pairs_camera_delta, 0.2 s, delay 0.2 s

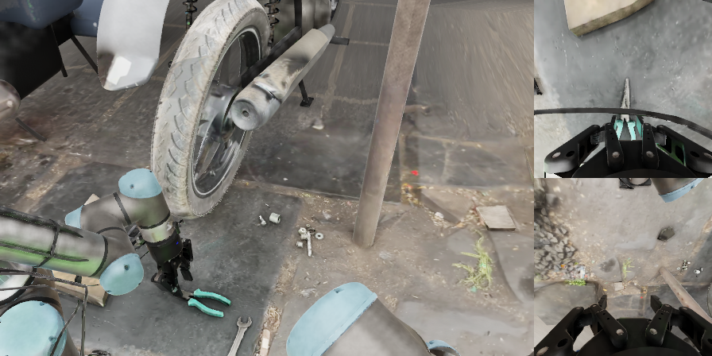R 529 13 780, 13 38 92, -97 -15 20, 87. L -204 258 1085, 19 81 56, 36 -59 72, 44. Camera 928, 0 -78 -63

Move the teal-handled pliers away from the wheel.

R: grip=+1 | L: position x=-1 y=+2 z=+1 rotation rx=+0.1 ry=+0.0 rz=+0.1 grip=-1
